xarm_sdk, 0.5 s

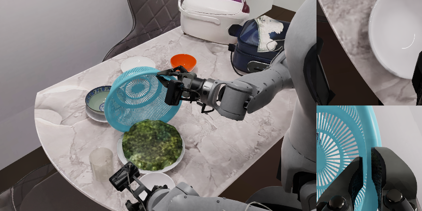R 464 17 262, 100 -8 4, -7 -46 88, 7. L 375 341 96, 49 -45 -74, -43 -87 24, 71. Camera 158 802 875, 27 -70 -66, -93 -37 0
right.set_servo_cartesian([463.6, 17.3, 262.5, 87.5, -27.7, 86.7])
right.set_gripper_position(46)
left.set_servo_cartesian([375.4, 340.5, 95.8, 162.0, -38.6, -14.8])
left.set_gripper_position(502)

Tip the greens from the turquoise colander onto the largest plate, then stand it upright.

right.set_servo_cartesian([511.8, -41.1, 286.0, 93.2, -33.6, 83.6])
right.set_gripper_position(0)
left.set_gripper_position(504)
